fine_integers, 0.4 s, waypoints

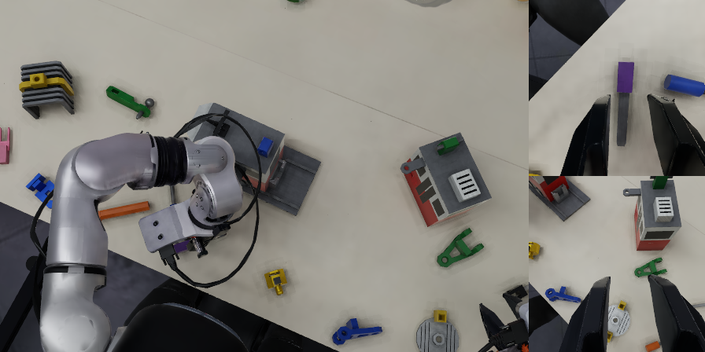R 232 -280 259, 53 49 -69, 68 -73 0, 27. L 179 119 50, -30 26 -92, 69 72 -2, 27. Camera 105 -42 946, 23 10 -97, 40 -92 0
23179,-28048,25941,-24624,-9768,-10603,2692,17854,11850,4979,-10341,-25456,-1863,2660

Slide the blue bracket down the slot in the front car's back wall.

23183,-28055,25930,-24622,-9764,-10591,2734,19225,16828,7516,-4497,-27773,1080,2680
